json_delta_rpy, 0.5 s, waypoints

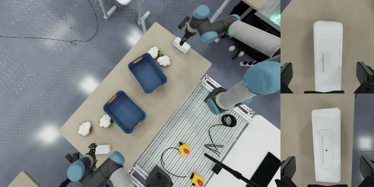R 522 -536 120, 0 0 -100, -2 -100 0, 85. L 502 490 115, 0 0 -100, 68 -74 0, 85. Camera 439 98 1071, 9 -11 -99, -77 -63 0

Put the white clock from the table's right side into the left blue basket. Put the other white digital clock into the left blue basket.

{"right": {"position": {"x": 4.3, "y": -3.7, "z": -6.1}, "rotation": {"roll": 0.0, "pitch": 0.0, "yaw": 1.0}}, "left": {"rotation": {"roll": 0.0, "pitch": -0.1, "yaw": 0.0}}}
